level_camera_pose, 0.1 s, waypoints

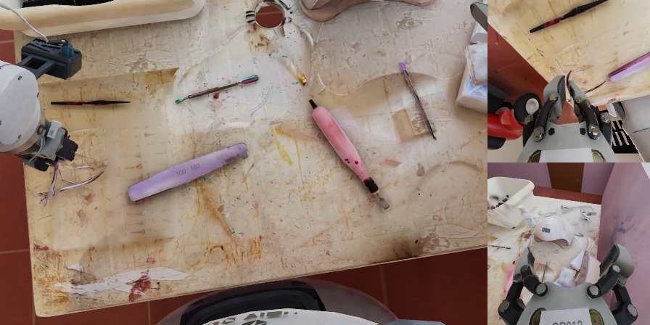R 275 665 357, -38 29 88, 92 1 39, 126. L -296 811 201, 0 100 0, 96 0 -29, 5. Camera 859, -6 97 22, 100 6 0
R569666339462529588592501539126 L426703300500600500596500471005

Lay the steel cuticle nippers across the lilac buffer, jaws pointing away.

L431701299500600501588500452000
